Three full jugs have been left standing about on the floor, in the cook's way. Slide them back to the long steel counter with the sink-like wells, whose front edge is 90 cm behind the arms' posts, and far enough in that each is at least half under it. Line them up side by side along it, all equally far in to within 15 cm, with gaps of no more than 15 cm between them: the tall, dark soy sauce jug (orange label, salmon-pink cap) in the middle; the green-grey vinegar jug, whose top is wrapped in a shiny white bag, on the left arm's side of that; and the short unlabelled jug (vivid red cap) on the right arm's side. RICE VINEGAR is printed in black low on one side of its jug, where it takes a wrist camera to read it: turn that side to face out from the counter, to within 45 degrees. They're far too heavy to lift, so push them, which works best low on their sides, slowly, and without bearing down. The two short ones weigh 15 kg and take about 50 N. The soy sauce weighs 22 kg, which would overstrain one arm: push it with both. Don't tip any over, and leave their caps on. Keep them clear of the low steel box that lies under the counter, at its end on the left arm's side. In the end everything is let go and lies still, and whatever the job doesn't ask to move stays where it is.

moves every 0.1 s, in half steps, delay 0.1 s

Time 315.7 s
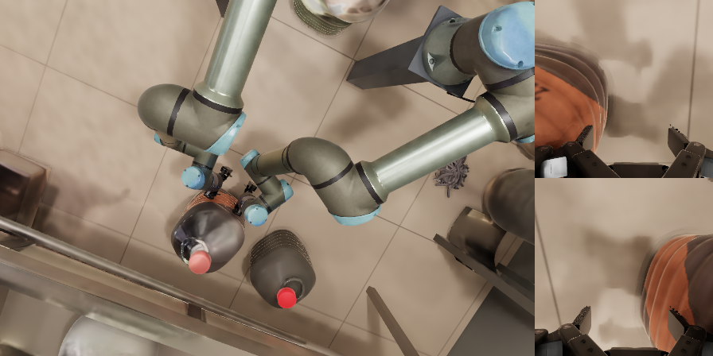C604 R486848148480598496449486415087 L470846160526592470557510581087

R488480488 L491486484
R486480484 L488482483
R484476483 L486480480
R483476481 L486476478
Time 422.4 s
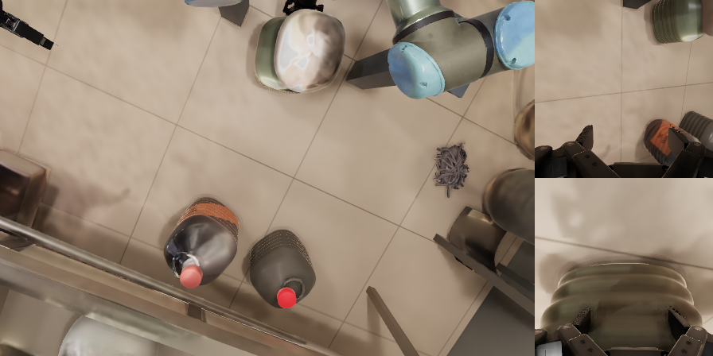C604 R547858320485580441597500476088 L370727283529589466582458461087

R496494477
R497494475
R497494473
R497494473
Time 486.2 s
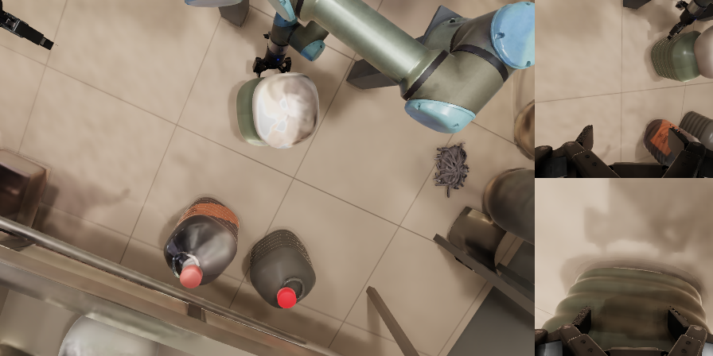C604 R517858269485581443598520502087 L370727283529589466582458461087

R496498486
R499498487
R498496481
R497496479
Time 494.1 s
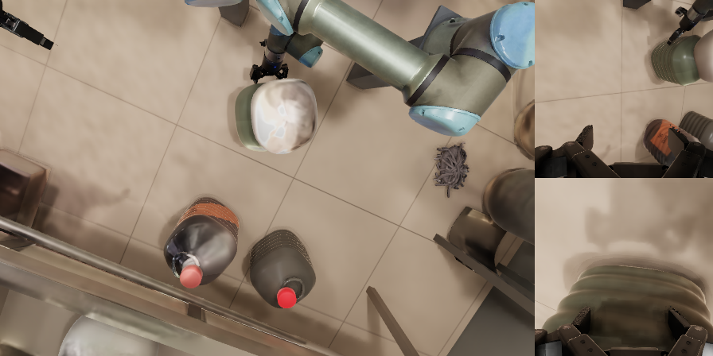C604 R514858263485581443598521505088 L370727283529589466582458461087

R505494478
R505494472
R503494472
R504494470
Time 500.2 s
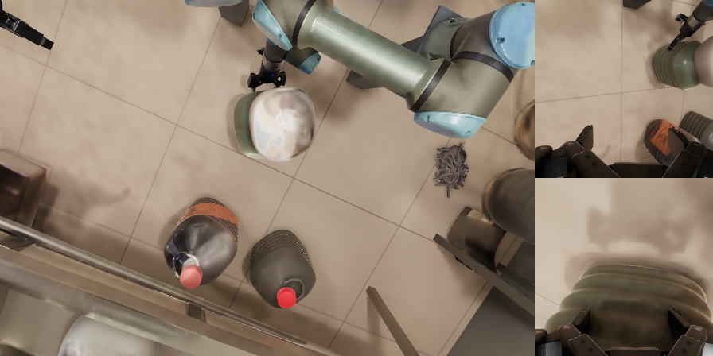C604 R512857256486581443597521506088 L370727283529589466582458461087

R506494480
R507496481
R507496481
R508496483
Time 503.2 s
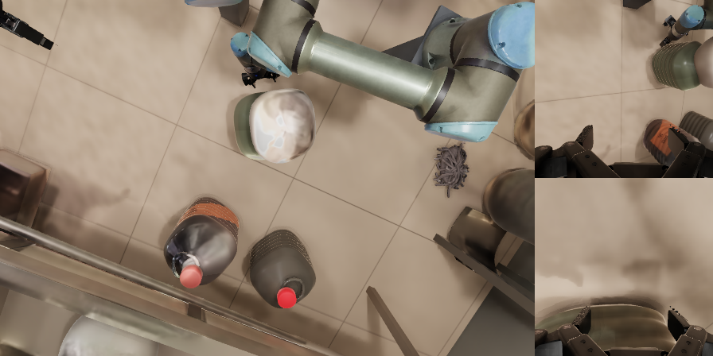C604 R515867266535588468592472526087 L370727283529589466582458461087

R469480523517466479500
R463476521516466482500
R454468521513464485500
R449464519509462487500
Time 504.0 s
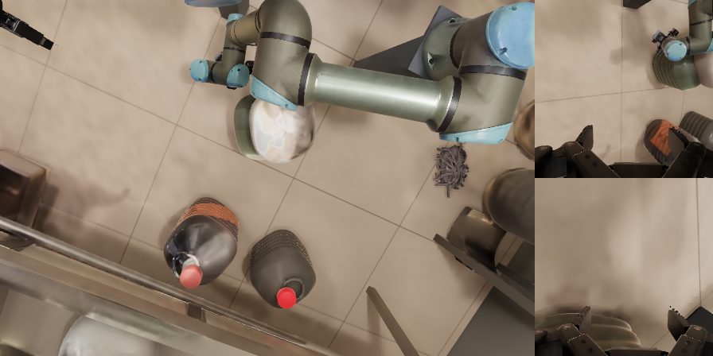C604 R499856273559581504564451560087 L370727283529589466582458461087

R437454496498456495500
R431452494496456495500
R434454484492458497500
R434454479492458497500
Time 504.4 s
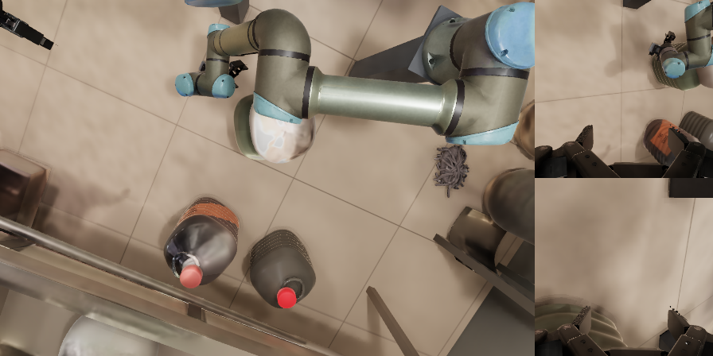C604 R488848272558579518543451576087 L370727283529589466582458461087

R436454470491458500500
R435454463492458501500
R450464468492468501500
R463474473495478502500
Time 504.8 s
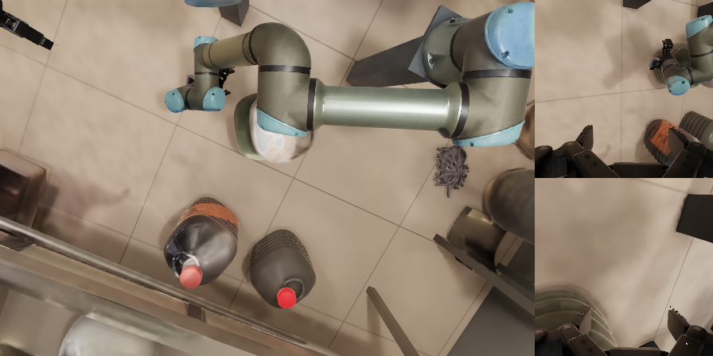C604 R478841266553580528522455587087 L370727283529589466582458461087

R475480478495484502500
R472480477495484502500
R475480478496482502500
R480486485498488501500
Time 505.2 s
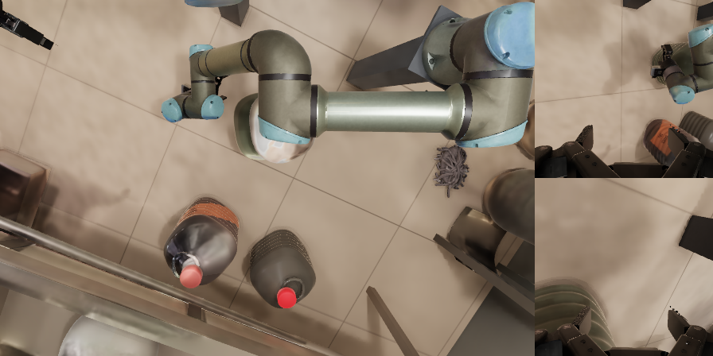C604 R475839262549581530513458590087 L370727283529589466582458461087

R481486482497488503500
R482486480497488503500
R481484473495486504500
R478482475495486504500
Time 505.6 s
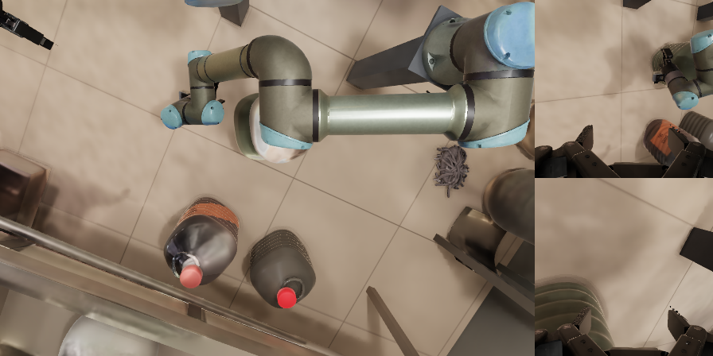C604 R472836259546583533506460591087 L370727283529589466582458461087

R478482475495486502500
R480484476496488502500
R482486475497488503500
R484484474495486504500
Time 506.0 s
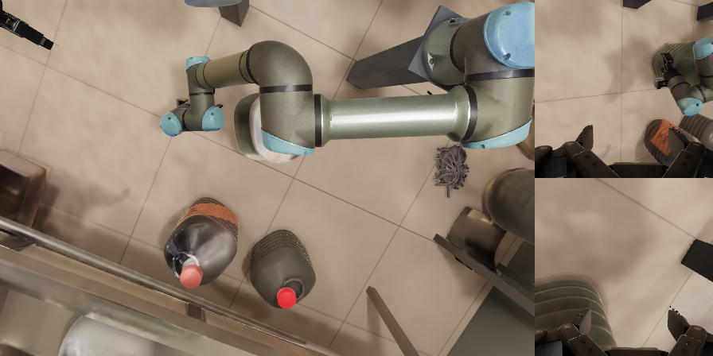C604 R469835255542584534500462593087 L370727283529589466582458461087

R482482471495484504500
R484482470495486504500
R482484471495486504500
R485484472495488504500
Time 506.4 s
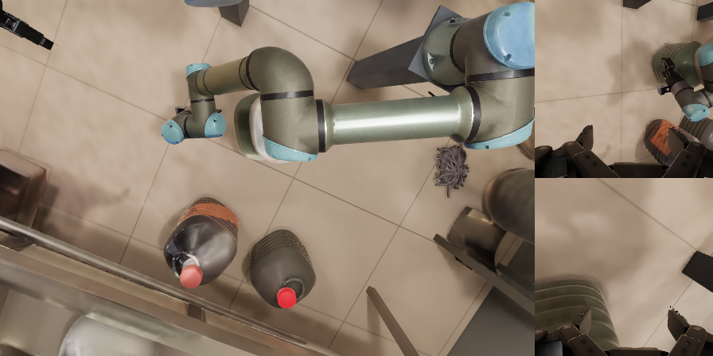C604 R467832251537586535492465593087 L370727283529589466582458461087

R485484472495488504500
R488484468495488504500
R488484468495486504500
R490484467495486504500
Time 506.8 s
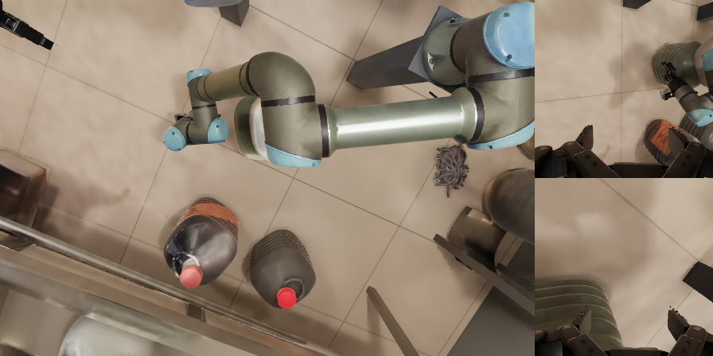C604 R465830246533588536486467593087 L370727283529589466582458461087

R488484468495486504500
R488484468495486504500
R490488478497492503500
R494488476497492503500
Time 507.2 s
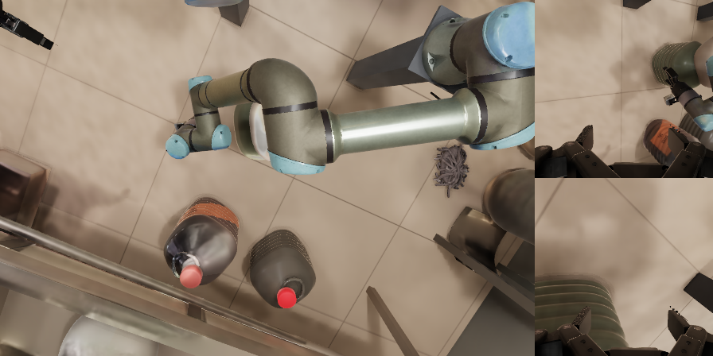C604 R464828240527589536478470593087 L370727283529589466582458461087

R493486475497490503500
R493484466495486504500
R492484468496488506500
R493484466496488506500
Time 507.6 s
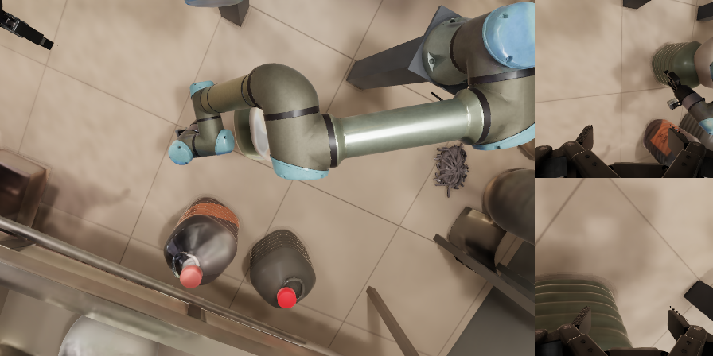C604 R464826236524590536473471592087 L370727283529589466582458461087

R493482466497488503500
R495486474497490503500
R496486476497490503500
R497486473497490503500
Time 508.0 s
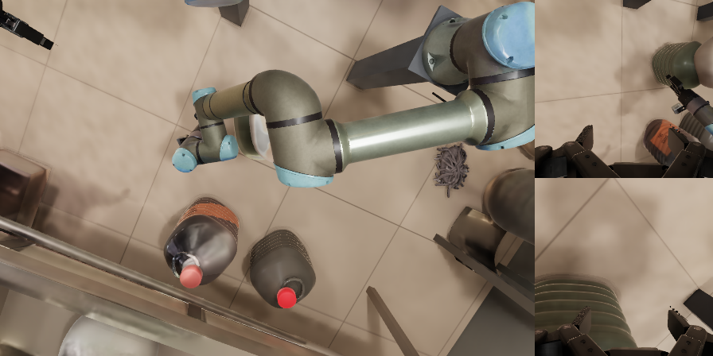C604 R463824231518592536467472590087 L370727283529589466582458461087

R498484466497488503500
R498484466495488504500
R498484466495488504500
R498484466495488504500
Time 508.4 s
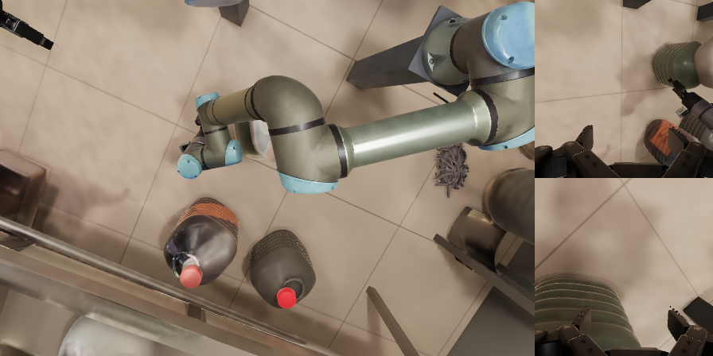C604 R463822225514593535461473588087 L370727283529589466582458461087

R498486472497490503500
R500486471497488503500
R502484471497488503500
R504484465498488505500
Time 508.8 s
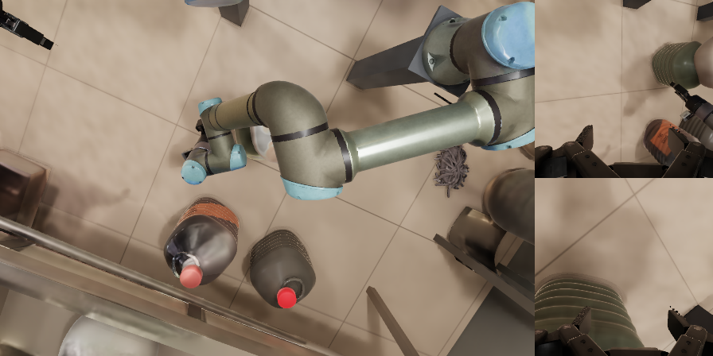C604 R464820220510593534455474585087 L370727283529589466582458461087

R503484468498488505500
R502484466497488503500
R503484468497488503500
R503484468495488504500
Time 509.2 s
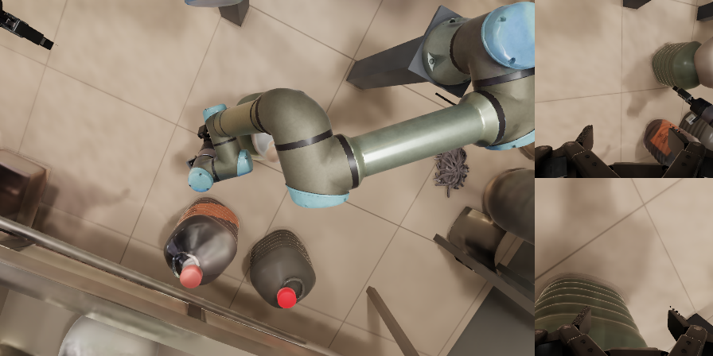C604 R465818215505594534449474582087 L370727283529589466582458461087

R506486469497488503500
R506484469497488503500
R508486468497488503500
R508484470497488503500
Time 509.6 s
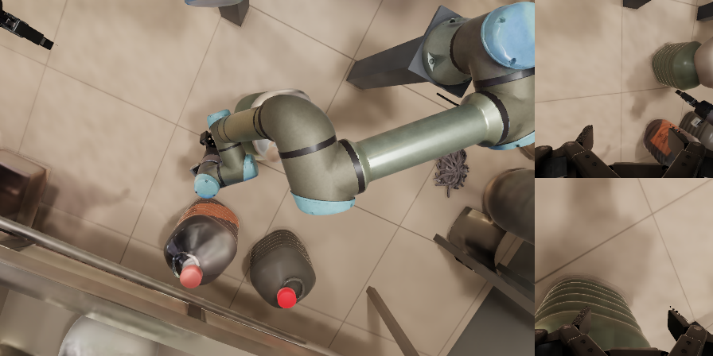C604 R467816210502595532444474579087 L370727283529589466582458461087

R509486467497488503500
R509486467499488503500
R509486467497488503500
R505488478499492503500
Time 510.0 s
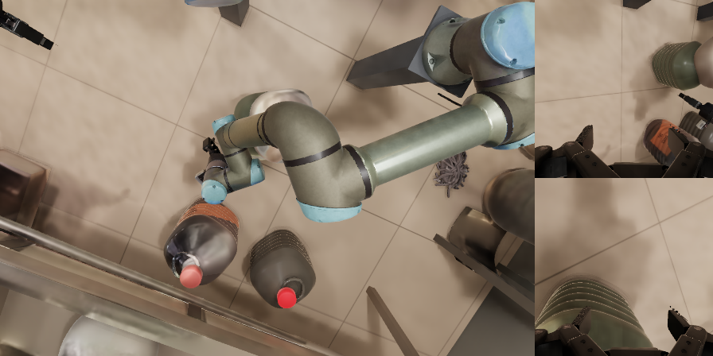C604 R469815205498595531439474575087 L370727283529589466582458461087

R507488477499492503500
R509490476499492503500
R513488470499488503500
R513488470499488503500
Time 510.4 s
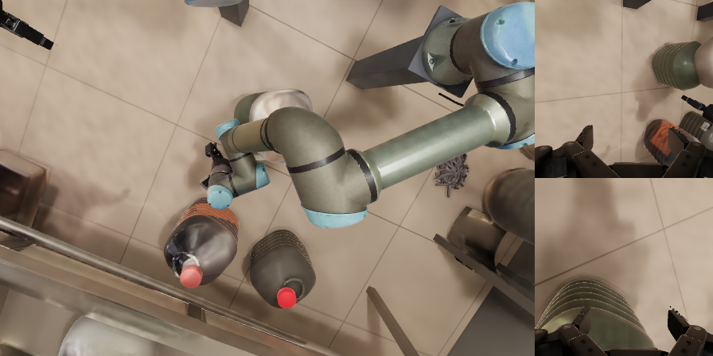C604 R472813201494595530435474571087 L370727283529589466582458461087

R515488469499488503500
R515488469499488503500
R515488469499488503500
R511490475501490502500
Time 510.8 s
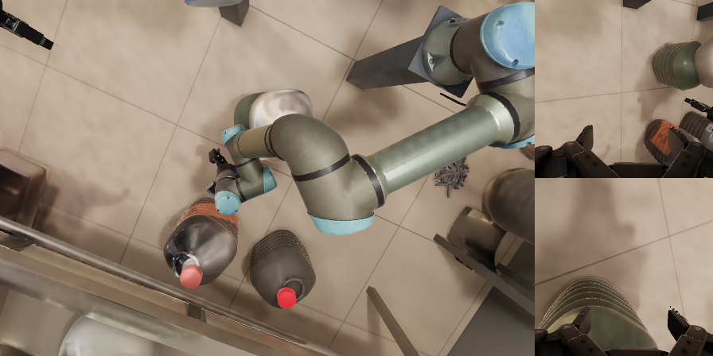C604 R475812195491595529429473566087 L370727283529589466582458461087

R513492476501492502500
R516494477502490499500
R519494474502488499500
R519494474502488499500
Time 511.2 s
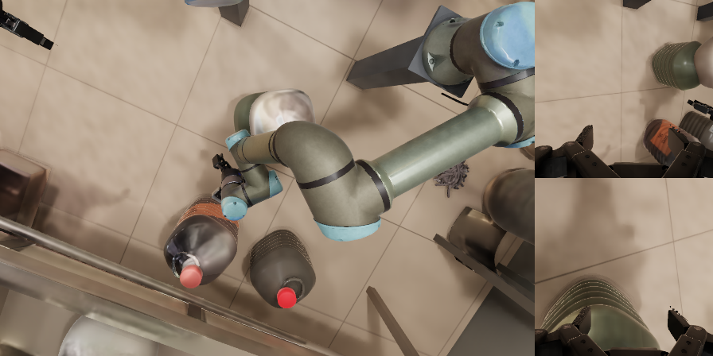C604 R478811192490595530425473561087 L370727283529589466582458461087

R521496473501490502500
R521496473501490502500
R519496474503488501500
R515494476502490499500
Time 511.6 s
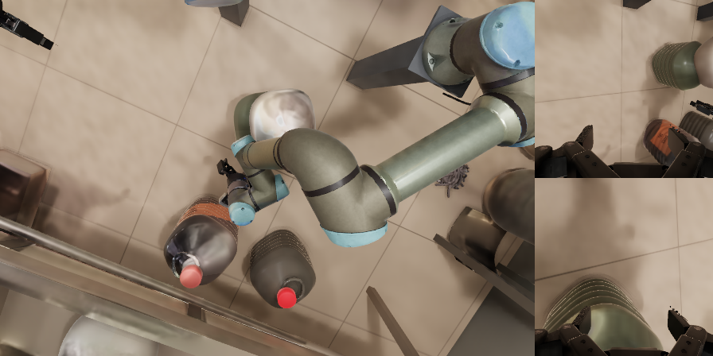C604 R482811187487594530422472555087 L370727283529589466582458461087

R519498478502490499500
R522502481504490498500
R525504478506490499500
R524506480506490499500
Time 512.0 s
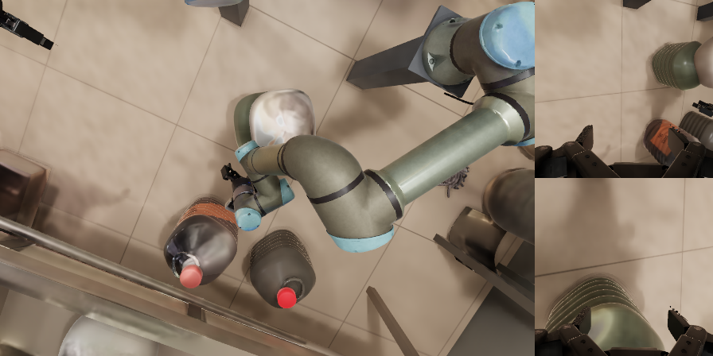C604 R486811184486594532418471549087 L370727283529589466582458461087

R527508481505490498500
R528508483505490498500
R528510483505490498500
R521508484504492498500
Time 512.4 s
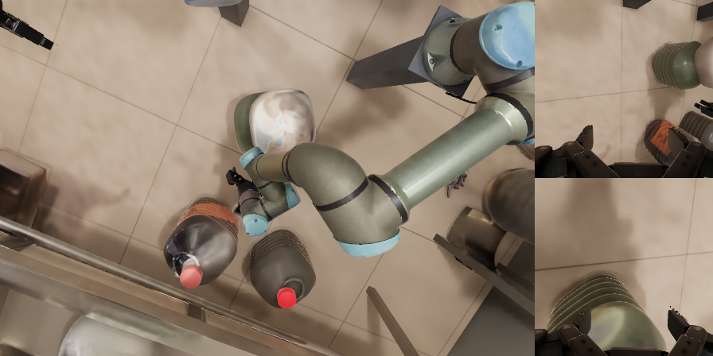C604 R491813181485593534415470543087 L370727283529589466582458461087

R518508487504492498500
R517508490504494498500
R518510492505494498500
R516508493505494498500
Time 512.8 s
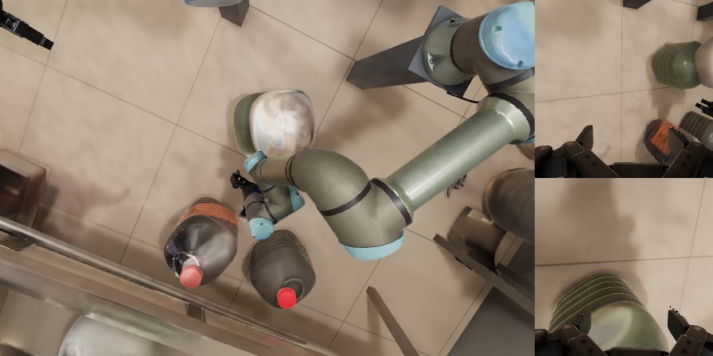C604 R494814179485592536413470539087 L370727283529589466582458461087

R515508493504494498500
R513506494
R511506495502496499500
R513506494
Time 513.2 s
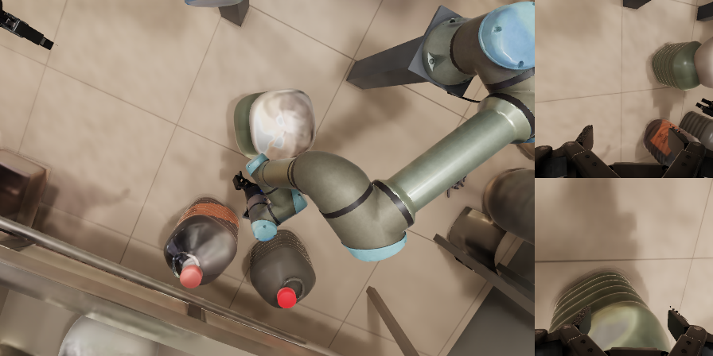C604 R496815178484592537412470536087 L370727283529589466582458461087

R511506495504496498500
R508506494
R507506497504498498500
R507504497
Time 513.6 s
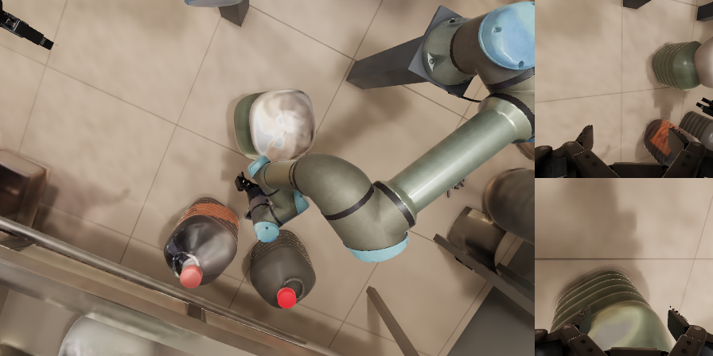C604 R498816177484591538411471534087 L370727283529589466582458461087

R507504497502498499500
R507502497
R507504497502496499500
R505502498
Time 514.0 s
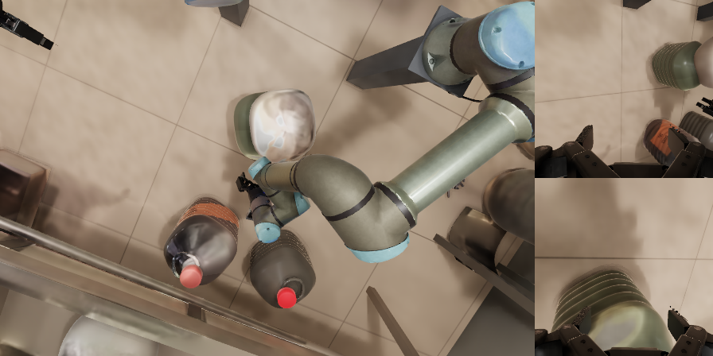C604 R499817177485591539410471533087 L370727283529589466582458461087

R505504496
R505502498
R505504498502498499500
R505502498
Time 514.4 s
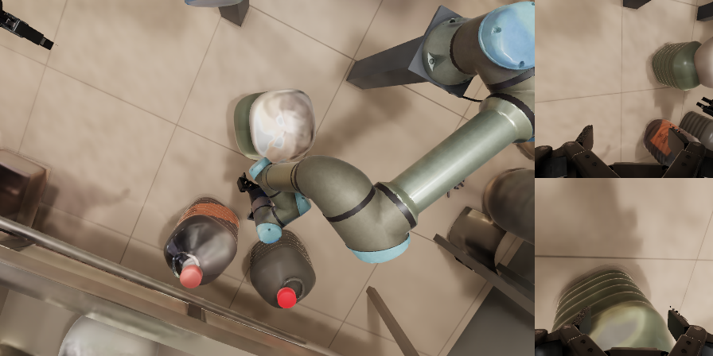C604 R500817177484591539410471532087 L370727283529589466582458461087

R505502496
R505502496502498499500
R505504498
R505504498
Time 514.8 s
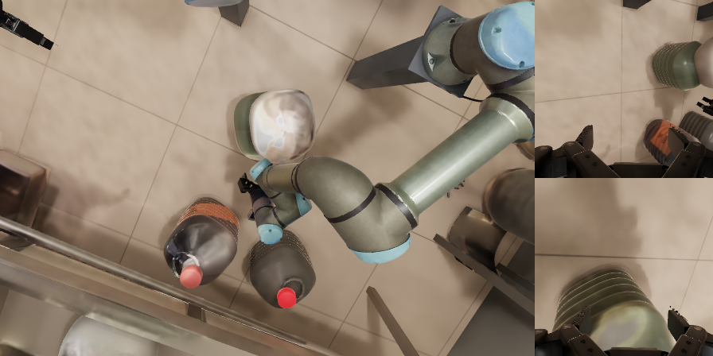C604 R501817176484590540409471530087 L370727283529589466582458461087

R504502498
hold
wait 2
R512506497504496500500
R522512495508492499500
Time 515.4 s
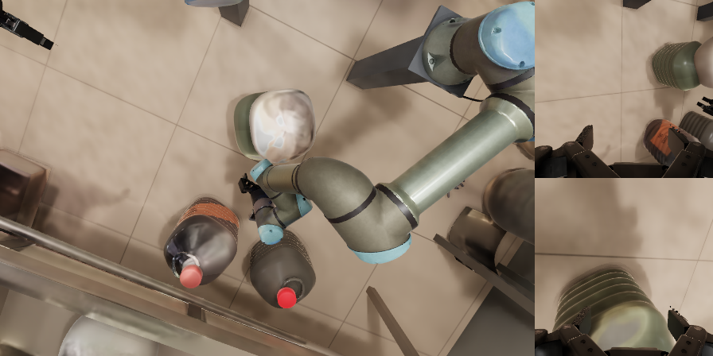C604 R501818176484590541409471529087 L370727283529589466582458461087

R528518494510490498500
R526516495509490496500
R526516495509492496500
R526516495509490496500
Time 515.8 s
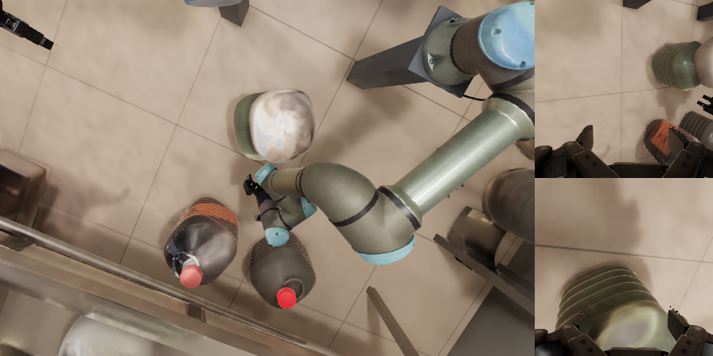C604 R506821175483588545407471523087 L370727283529589466582458461087

R520514495507492497500
R521514497508492499500
R523514496508492499500
R528516498510490498500
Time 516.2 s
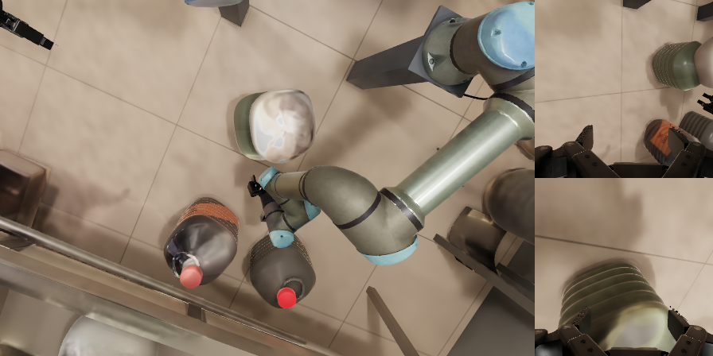C604 R510823174482586549406471516087 L370727283529589466582458461087

R528516498511490495500
R526516499512490497500
R527518497510490498500
R526518499510490498500
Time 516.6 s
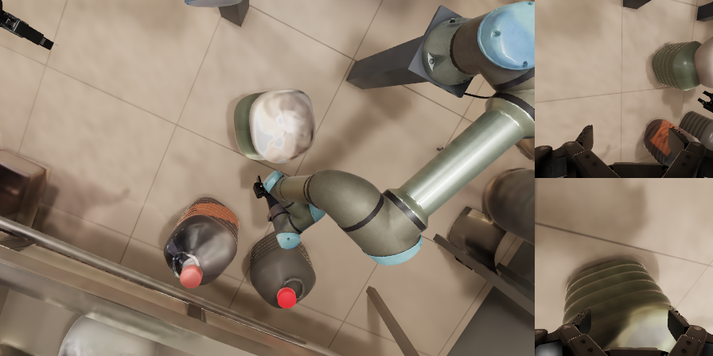C604 R516827174480582554404472507087 L370727283529589466582458461087

R527518501510490498500
R527516501510490498500
R527516501510488498500
R527516501510488498500
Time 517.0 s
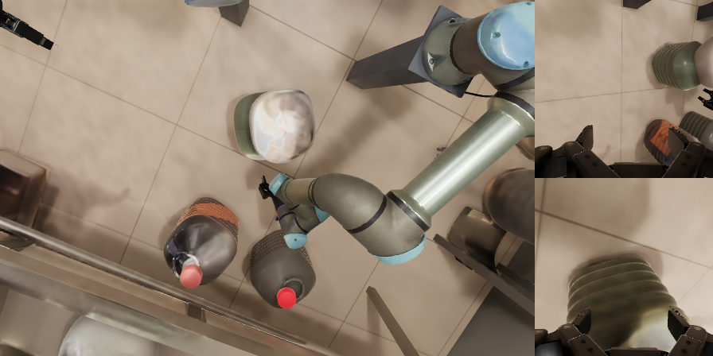C604 R520830174478579557404473501087 L370727283529589466582458461087

R523514503510490498500
R523514503510490498500
R523514503509488496500
R528516503509488496500
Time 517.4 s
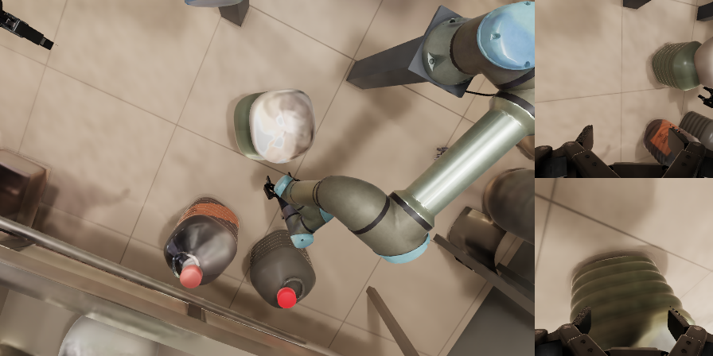C604 R525832175476576560403475492087 L370727283529589466582458461087

R528516503510488498500
R528516503510488498500
R521512504508490499500
R520512504508490499500
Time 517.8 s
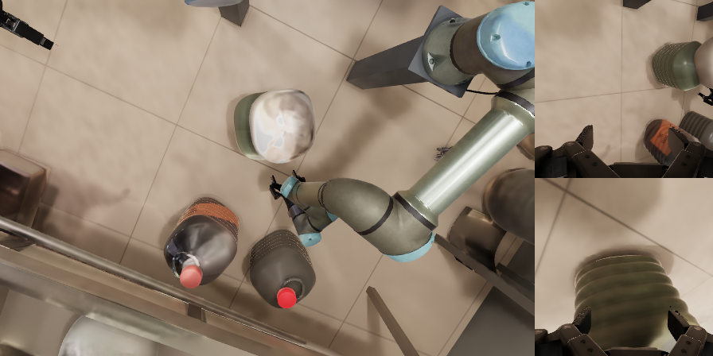C604 R530836176472573563404478483087 L370727283529589466582458461087

R522512505508488499500
R527516506510486498500
R527514506507486497500
R527516507510486498500
